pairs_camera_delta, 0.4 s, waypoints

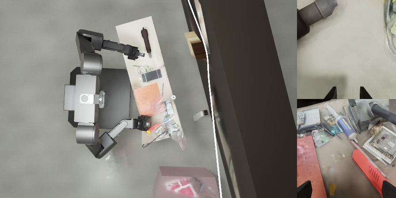R 7 181 1887, 72 3 69, -4 100 0, 71. L -86 -341 1952, 39 8 92, -25 97 2, 22. Base. Camera 2005, 3 0 -100

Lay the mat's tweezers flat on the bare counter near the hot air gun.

R: position x=+0 y=+0 z=+0 rotation rx=+0.1 ry=+0.0 rz=+0.0 grip=+1 | L: position x=-30 y=+60 z=+7 rotation rx=-1.0 ry=-0.9 rz=-2.0 grip=+3 | base forward=+0 left=+0 turn_left=+0.0
